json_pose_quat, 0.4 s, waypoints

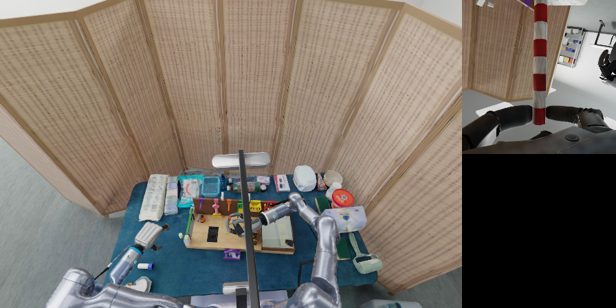R 355 30 365, 62 78 -5, -77 60 -21, 11, tips -9 103 111, -23 122 133, -28 81 85, -45 82 78, -63 85 73. L 321 331 269, 17 -37 -92, 88 -35 30, 63, tips -2 82 133, 13 139 149, 16 84 79, 34 90 74, 51 88 66. Camera -105 22 1252, 69 -2 -73, -5 -100 -2
{"right": {"position": [0.355, 0.030, 0.365], "rotation": [0.648, -0.384, 0.615, 0.232], "gripper": 0.011, "thumb": [-0.009, 0.103, 0.111], "index": [-0.023, 0.122, 0.133], "middle": [-0.028, 0.081, 0.085], "ring": [-0.045, 0.082, 0.078], "little": [-0.063, 0.085, 0.073]}, "left": {"position": [0.321, 0.331, 0.269], "rotation": [0.204, 0.822, 0.531, -0.029], "gripper": 0.063, "thumb": [-0.002, 0.082, 0.133], "index": [0.013, 0.139, 0.149], "middle": [0.016, 0.084, 0.079], "ring": [0.034, 0.090, 0.074], "little": [0.051, 0.088, 0.066]}}

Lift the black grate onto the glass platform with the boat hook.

{"right": {"position": [0.308, 0.026, 0.336], "rotation": [0.659, -0.430, 0.560, 0.260], "gripper": 0.000, "thumb": [-0.010, 0.103, 0.112], "middle": [-0.028, 0.082, 0.085]}, "left": {"position": [0.325, 0.275, 0.272], "rotation": [0.210, 0.839, 0.487, -0.124], "gripper": 0.057, "index": [0.013, 0.137, 0.149]}}
